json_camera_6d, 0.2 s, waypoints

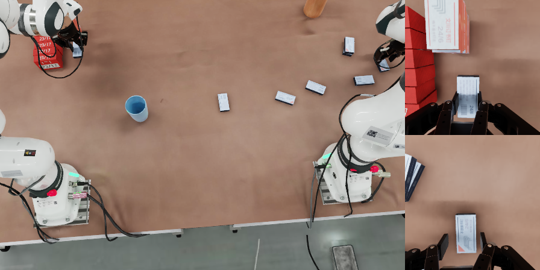R 758 -310 1329, 1 34 94, 98 -20 6, 58. L -522 -359 1330, -2 34 94, 99 -12 6, 35. Camera 1184, -1 -34 -94
{"right": {"position": [0.758, -0.310, 1.329], "rotation": [-0.212, -0.917, 0.337, 0.977, -0.204, 0.060], "gripper": 0.058}, "left": {"position": [-0.522, -0.359, 1.330], "rotation": [-0.131, -0.933, 0.335, 0.991, -0.116, 0.064], "gripper": 0.035}}

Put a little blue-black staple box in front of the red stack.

{"right": {"position": [0.758, -0.310, 1.329], "rotation": [-0.212, -0.917, 0.337, 0.977, -0.205, 0.059], "gripper": 0.058}, "left": {"position": [-0.541, -0.363, 1.348], "rotation": [-0.121, -0.933, 0.340, 0.993, -0.117, 0.030], "gripper": 0.000}}
